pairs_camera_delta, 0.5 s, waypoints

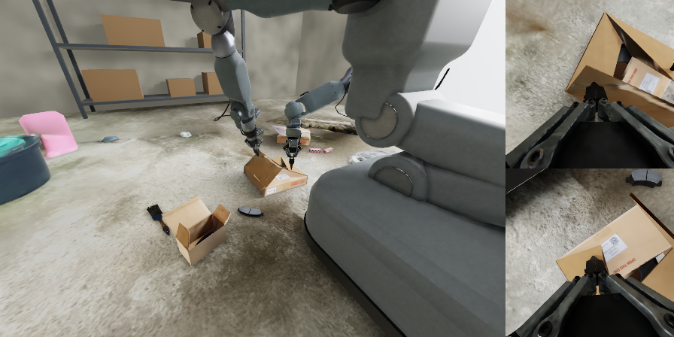R 202 -2 983, -4 100 6, -100 -4 8, 0. L 28 -75 1030, 24 62 74, 82 28 -50, 0. Camera 569, 0 -88 -48

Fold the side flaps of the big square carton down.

R: position x=-2 y=+8 z=+3 rotation rx=+0.1 ry=+0.2 rz=-0.3 | L: position x=+32 y=+35 z=+35 rotation rx=-0.2 ry=+0.0 rz=-0.1
